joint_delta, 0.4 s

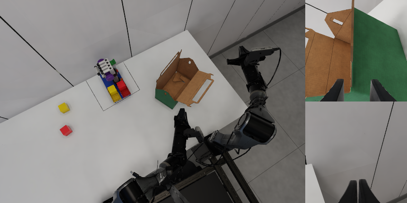R joints -58 85 -45 -60 -35 40, 310 -608 279, 86 -46 -23, -44 -89 11, 0. L joints -83 123 -75 -63 -48 108, 200 -224 180, 72 -65 -23, -44 -19 -88, 24. Camera 79 19 1038, 27 -16 -95, -51 -86 0

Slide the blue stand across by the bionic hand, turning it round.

L601402600660624249509
